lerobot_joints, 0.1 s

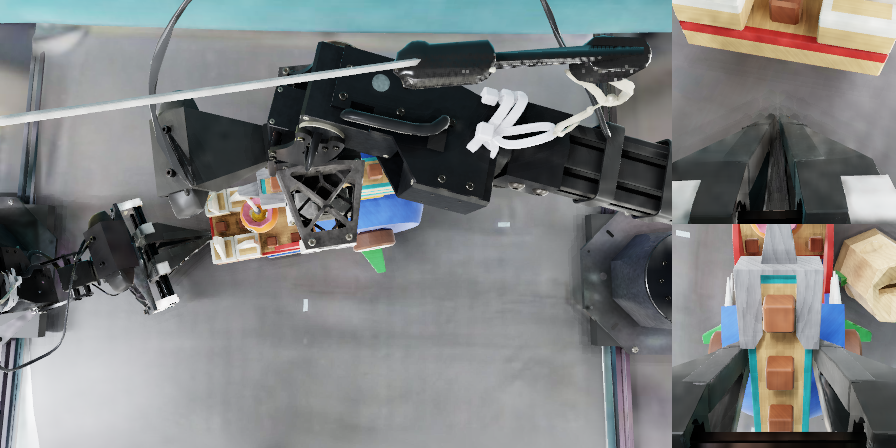R joints -12 21 -30 3 93 -22, 87 1 246, -3 10 -99, 99 17 -1, 30. L joints -12 20 75 -35 -78 -4, 47 174 19, 35 -79 -50, -91 -41 1, 0. Camera -13 -23 721, 12 0 -99, 2 -100 0
{"right_j1.pos": -12.1, "right_j2.pos": 21.4, "right_j3.pos": -29.5, "right_j4.pos": 3.4, "right_j5.pos": 92.6, "right_j6.pos": -21.5, "right_grip.pos": 46, "left_j1.pos": -12.3, "left_j2.pos": 20.2, "left_j3.pos": 75.0, "left_j4.pos": -34.8, "left_j5.pos": -78.5, "left_j6.pos": -3.6, "left_grip.pos": 0}

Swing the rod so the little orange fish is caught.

{"right_j1.pos": -11.2, "right_j2.pos": 23.5, "right_j3.pos": -32.7, "right_j4.pos": 1.9, "right_j5.pos": 95.8, "right_j6.pos": -21.3, "right_grip.pos": 0, "left_j1.pos": -12.3, "left_j2.pos": 20.2, "left_j3.pos": 75.0, "left_j4.pos": -34.8, "left_j5.pos": -78.5, "left_j6.pos": -3.6, "left_grip.pos": 0}
